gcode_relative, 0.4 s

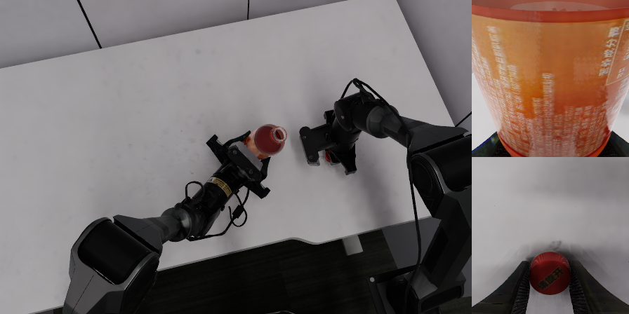R 325 -265 17, -1 0 -100, 100 3 -1, 29. L 358 -92 82, 63 -70 -32, -77 -54 -34, 57. Camera 14 34 954, 35 -8 -93, -23 -97 0

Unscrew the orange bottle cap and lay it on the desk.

T1 G91 G1 X0.0 Y0.0 Z0.0 A0.0 B0.0 C0.0 S67.5
T2 G91 G1 X0.0 Y0.0 Z0.0 A0.0 B0.0 C0.0 S16.2
